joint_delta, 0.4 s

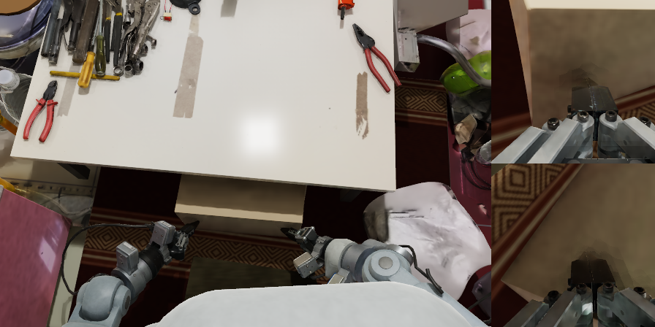R joints -87 48 0 103 -67 14 -13, 271 -78 -169, 45 61 -65, 53 41 74, 0. L joints 96 -63 -24 -95 -23 6 28, 299 139 -171, 60 -59 -54, -50 -80 32, 0. Camera 104 25 901, 31 -2 -95, -5 -100 0

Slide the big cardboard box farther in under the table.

R556529495442434487559500 L412464522596526400509500
